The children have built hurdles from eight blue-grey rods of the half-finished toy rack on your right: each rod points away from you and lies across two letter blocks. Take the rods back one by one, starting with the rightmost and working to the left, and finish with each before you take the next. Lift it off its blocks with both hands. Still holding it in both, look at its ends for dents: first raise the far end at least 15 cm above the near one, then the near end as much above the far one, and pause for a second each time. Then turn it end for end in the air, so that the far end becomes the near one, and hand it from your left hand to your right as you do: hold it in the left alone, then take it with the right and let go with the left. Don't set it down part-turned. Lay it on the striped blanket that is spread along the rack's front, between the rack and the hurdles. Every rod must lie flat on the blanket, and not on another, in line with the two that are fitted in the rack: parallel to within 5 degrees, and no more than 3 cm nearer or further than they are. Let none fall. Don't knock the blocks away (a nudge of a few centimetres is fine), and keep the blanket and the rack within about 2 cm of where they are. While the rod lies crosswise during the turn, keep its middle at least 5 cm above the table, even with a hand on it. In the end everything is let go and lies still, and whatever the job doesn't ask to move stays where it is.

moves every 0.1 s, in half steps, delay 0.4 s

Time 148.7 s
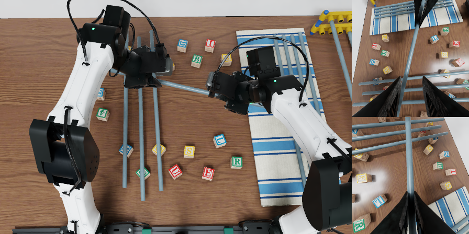C569 R528697342450581531528481594012 L484681345560579509503509400039

R577488493495554509490 L471500457487440494500
R580488492495554509490 L474508459487440494500
R580490489495556509490 L477518459487440494500
R580490489495556509490 L481524460487440494500
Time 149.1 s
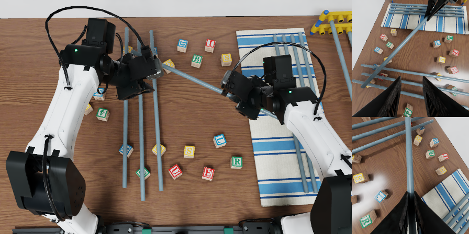C569 R539696340457581540549484586012 L479679339558578522530505405039

R580496489494556508490 L487530463487440494492
R582502491494556508490 L494534464487440494492
R582516491495556506490 L500542466487440494495
R580526489496556507490 L500546469487440494500
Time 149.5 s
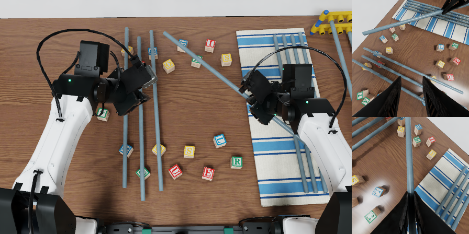C569 R551696338465581548571489570012 L475681334552577536555502417039

R579536488495554506490 L502552473487438494500
R575542486494552508490 L503552479488436495500
R571548487495550506490 L503554481490436494500
R569556488495548506490 L502554486491434495500
